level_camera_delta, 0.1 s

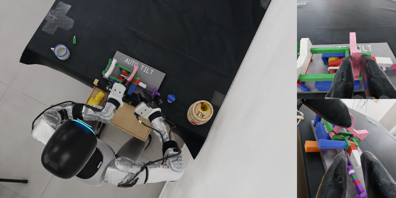R -24 1133 238, -46 21 86, 72 -48 50, 19. L -83 1114 282, 44 33 83, 89 0 -46, 12. Camera 1220, 0 98 19, 100 0 0

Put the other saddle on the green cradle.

R500500500500500500501 L498506499505499498488
